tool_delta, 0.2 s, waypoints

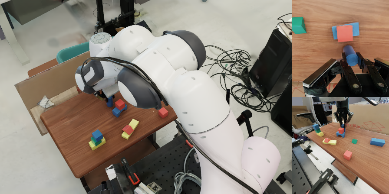R -154 1093 794, 0 100 0, -77 0 -64, 30. Camera 1146, 0 81 59, 100 0 0

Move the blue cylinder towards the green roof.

R501500471500500500470
